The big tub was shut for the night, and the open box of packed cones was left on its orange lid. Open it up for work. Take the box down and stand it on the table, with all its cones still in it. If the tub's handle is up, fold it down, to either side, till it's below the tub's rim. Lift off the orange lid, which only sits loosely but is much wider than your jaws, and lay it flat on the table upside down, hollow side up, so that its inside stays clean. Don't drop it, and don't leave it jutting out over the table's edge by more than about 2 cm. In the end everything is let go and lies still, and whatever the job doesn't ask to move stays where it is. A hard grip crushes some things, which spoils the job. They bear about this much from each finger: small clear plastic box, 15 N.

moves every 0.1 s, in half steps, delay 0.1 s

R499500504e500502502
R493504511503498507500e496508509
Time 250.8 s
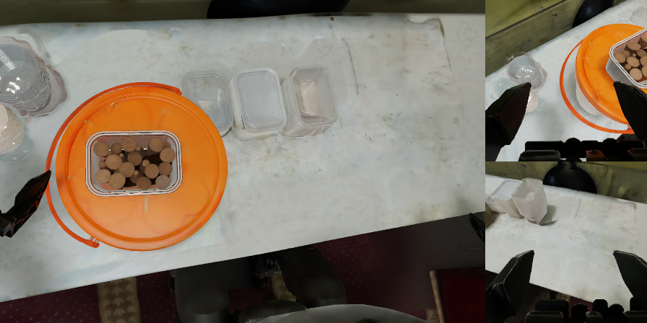C574 R619622264465556575590499543082e620622200 L464608271535561571590498457082e472598207

R484508525505498515500e494518519
R475510539509494523500e489526530
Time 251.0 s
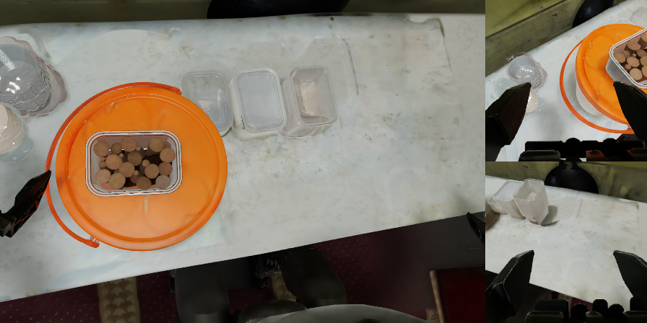C574 R618622265462554575590503544082e620624201 L464608271535561571590498457082e472598207

R461514553510490529500e484532542
R444516565511486535500e477536554
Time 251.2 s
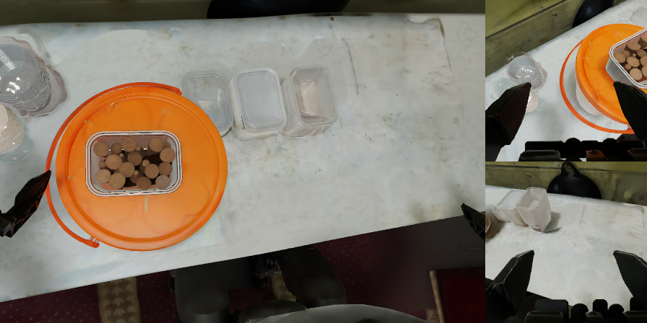C574 R615624270456548576589509545082e618626205 L464608271535561571590498457082e472598207

R426514575512482540500e473536566
R403510583511476541500e467534575
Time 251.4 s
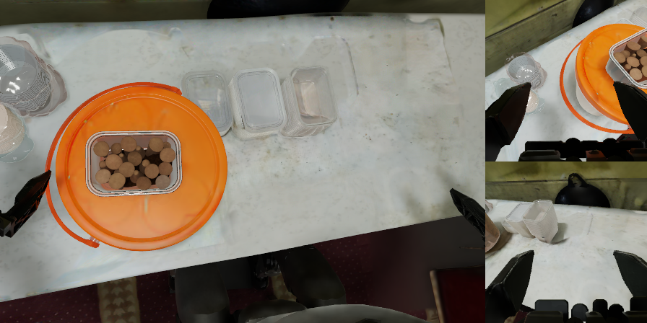C574 R610625277448539576585517549082e616630211 L464608271535561571590498457082e472598207

R378502587509468543500e463528584
R353490588508460539500e456520593
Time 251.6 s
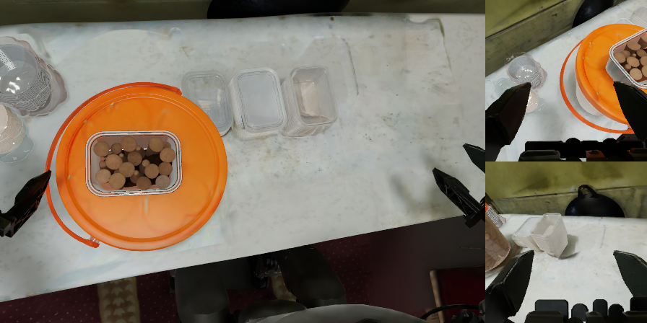C574 R601625285439529574579527555082e612632218 L464608271535561571590498457082e472598207

R328480580507454534500e449512597
R307470565508448528500e441502597
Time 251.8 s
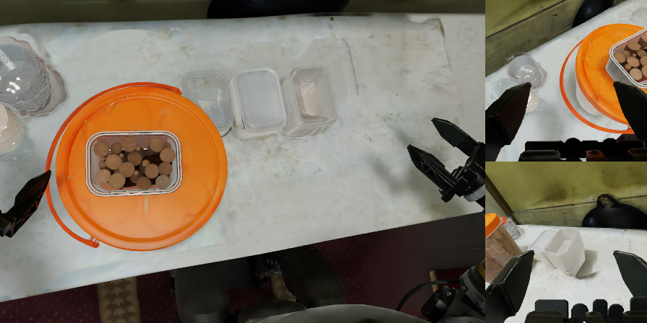C574 R587624293427519566568534565082e608634227 L464608271535561571590498457082e472598207

R289458545508444520500e435490596
R278448522510440510500e431478595
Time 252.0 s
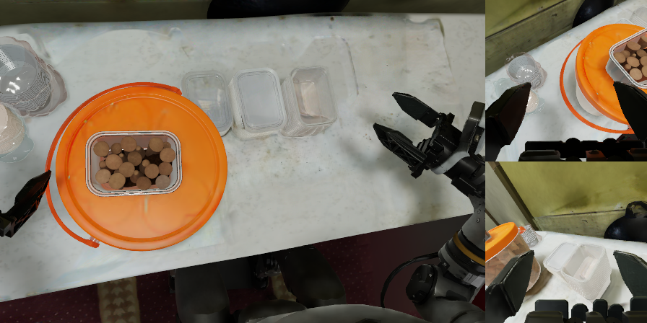C574 R570621299417512554555537575082e602634235 L464608271535561571590498457082e472598207

R274444494512440503500e429468588
R276446466514440493500e427460578
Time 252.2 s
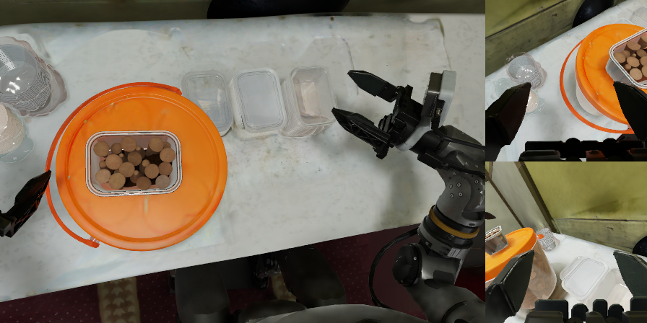C574 R551616300409509540540536584082e596631243 L464608271535561571590498457082e472598207

R288450440520442486500e425452567
R306458423523446479500e428448557
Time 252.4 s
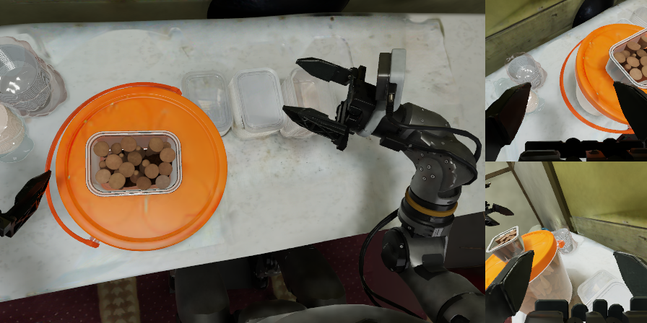C574 R532612296404511524526531591082e589627250 L464608271535561571590498457082e472598207

R329470412526452475500e432446546
R352482409529458474500e439446535
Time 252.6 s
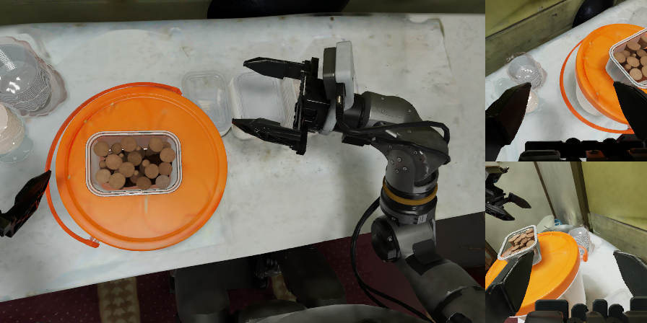C574 R516609290402517511515522596082e583623254 L464608271535561571590498457082e472598207

R379492411528464476500e445450526
R402496418528470478500e451454518
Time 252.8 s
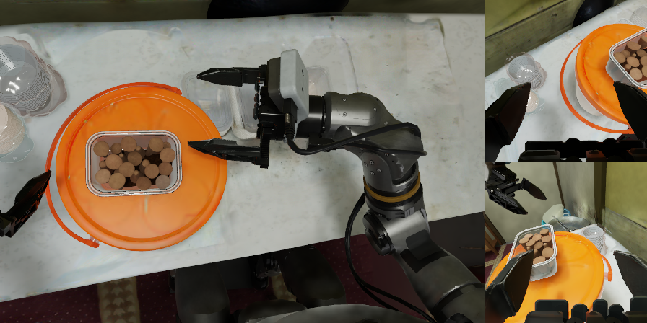C574 R505609283403525502506514599082e579619257 L464608271535561571590498457082e472598207

R425498432525476481500e460462512
R446498447522482486500e470470507
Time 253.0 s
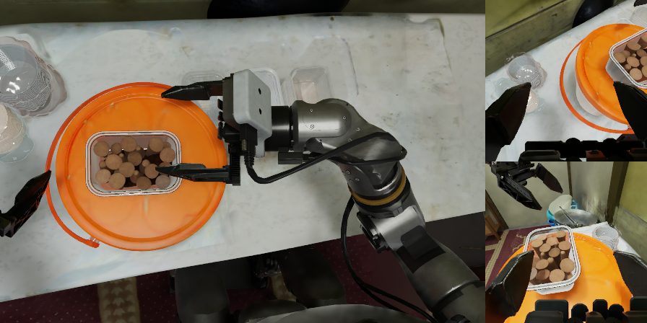C574 R498609277405532497499507600082e575616258 L464608271535561571590498457082e472598207

R465496463516488493500e481480504
R481490477509492498500e489488504
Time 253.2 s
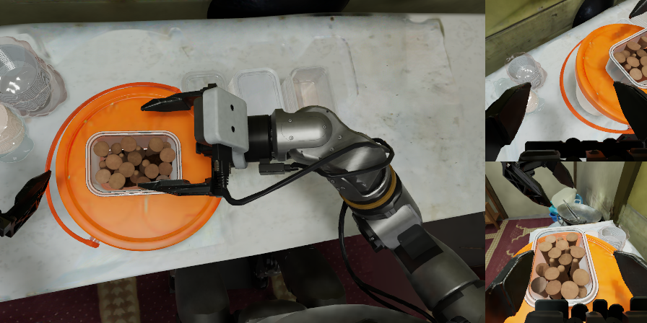C574 R496611274407535496497503600082e573614258 L464608271535561571590498457082e472598207

R489486485506494501500
R492482488505496503500
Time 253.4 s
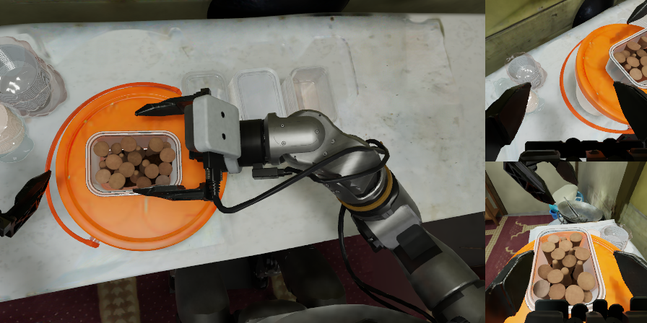C574 R495611274407536495496502600082e573614258 L464608271535561571590498457082e472598207

R492482488505496503500
R492482488505496503500
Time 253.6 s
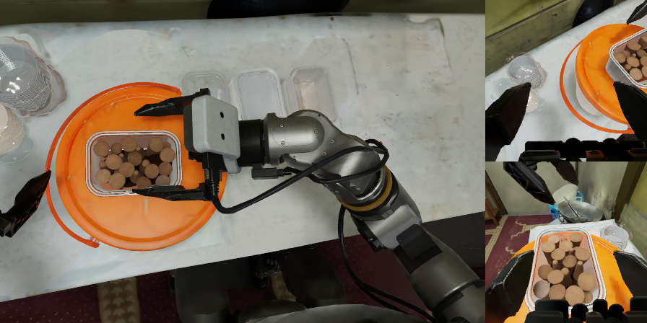C574 R495611274407536496496502600082e573613258 L464608271535561571590498457082e472598207

R493482486503494503500
R496486491
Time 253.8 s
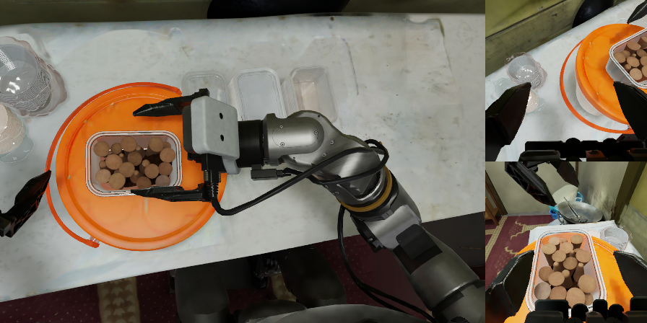C574 R494610273407536495495501600082e572613258 L464608271535561571590498457082e472598207

R497492493
R498494498
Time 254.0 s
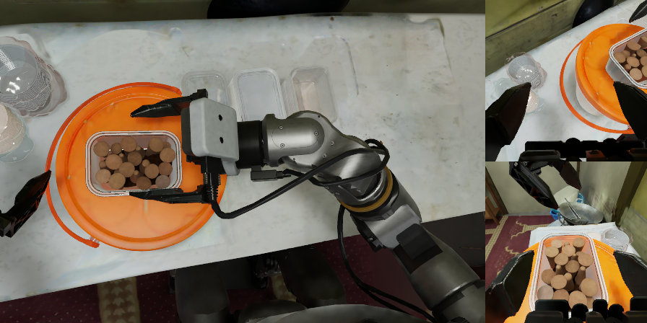C574 R494609273407536495495501600082e572613259 L464608271535561571590498457082e472598207

R498496500
hold
